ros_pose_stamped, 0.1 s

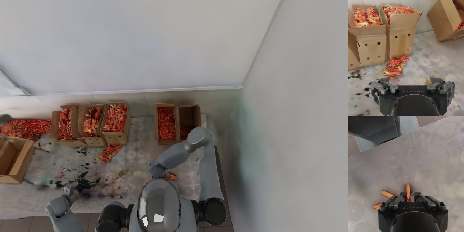R 266 40 60, 0 0 -100, 36 93 0, 18. L 302 467 192, 76 -31 -57, -38 -93 0, 102. Camera -84 -37 1446, 55 -4 -83, -6 -100 1
right_pose: {position: {x: 0.2665, y: 0.0396, z: 0.0599}, orientation: {x: 0.182, y: 0.983, z: 0.001, w: 0.001}}
right_gripper: {position: 0.0185}
left_pose: {position: {x: 0.3020, y: 0.4675, z: 0.1922}, orientation: {x: 0.870, y: -0.171, z: 0.453, w: 0.088}}
left_gripper: {position: 0.1018}

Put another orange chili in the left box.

right_pose: {position: {x: 0.2644, y: 0.0369, z: 0.0319}, orientation: {x: 0.171, y: 0.985, z: 0.000, w: 0.001}}
right_gripper: {position: 0.0189}
